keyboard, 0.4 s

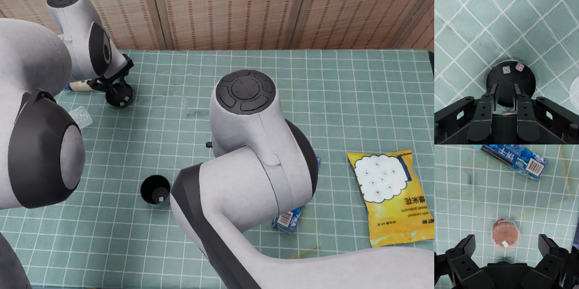R 23 647 194, 0 100 0, 5 0 -100, 85. L -309 795 507, 0 100 1, -71 1 -70, 21. Camera 850, -2 93 37, 100 3 0

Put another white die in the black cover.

-
